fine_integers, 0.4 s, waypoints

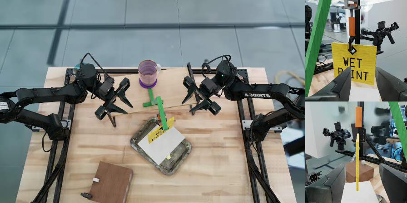R 44 -121 274, -64 77 2, 77 64 0, 39. L 23 110 293, -56 -83 0, -83 56 1, 27. Camera -312 4 1072, 43 1 -91, 1 -100 -1
4382,-12052,27398,-6766,-14389,-6896,3914,2279,10981,29308,7723,-14257,7574,2720

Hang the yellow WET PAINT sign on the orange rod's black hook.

4498,-12254,27404,-6748,-14421,-6899,4042,2290,10984,29312,7718,-14260,7582,2804
